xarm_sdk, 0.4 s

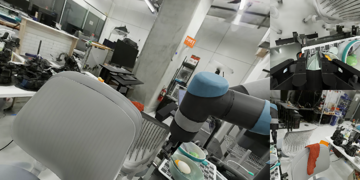R 323 145 266, -1 -38 -92, -11 -92 38, 22. Camera 305 605 520, 46 -85 -24, -75 -52 41
arm.set_servo_cartesian([323.2, 145.3, 266.0, 157.5, -2.0, -6.1])
arm.set_gripper_position(219)

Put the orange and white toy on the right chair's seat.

arm.set_servo_cartesian([287.4, 121.9, 282.2, 157.9, -1.1, 4.2])
arm.set_gripper_position(327)
